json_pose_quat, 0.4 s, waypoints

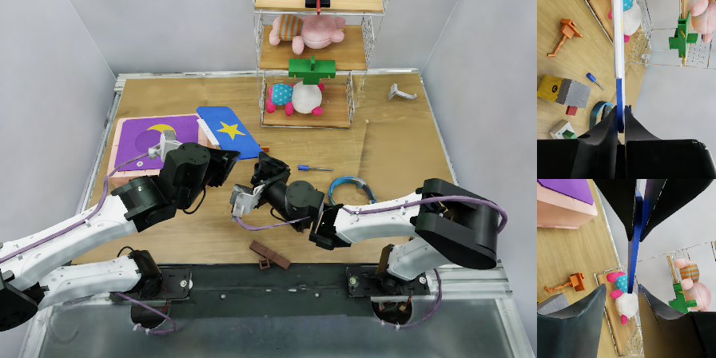R 247 14 206, 75 66 -4, 30 -29 91, 34. L 248 76 241, 87 -27 -41, 31 -35 88, 5. Camera -167 -19 861, 49 2 -87, -1 -100 -2
{"right": {"position": [0.247, 0.014, 0.206], "rotation": [0.145, 0.431, 0.576, 0.679], "gripper": 0.034}, "left": {"position": [0.248, 0.076, 0.241], "rotation": [0.394, 0.734, 0.410, 0.372], "gripper": 0.005}}

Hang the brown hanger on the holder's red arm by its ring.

{"right": {"position": [0.205, -0.005, 0.221], "rotation": [0.121, 0.432, 0.604, 0.658], "gripper": 0.033}, "left": {"position": [0.238, 0.079, 0.253], "rotation": [0.405, 0.760, 0.348, 0.371], "gripper": 0.000}}
